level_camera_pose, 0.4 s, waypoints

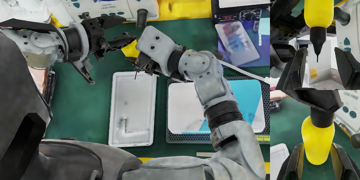R -161 661 304, -85 31 43, 46 1 89, 34. L -158 585 317, 71 56 42, -50 -2 87, 39. Camera 698, -22 93 30, 97 23 0
R460665326415531543546501589034 L460646329571556542450498587039

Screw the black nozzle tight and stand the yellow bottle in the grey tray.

R460667326415532543545501589000 L460650326514594530409501541040
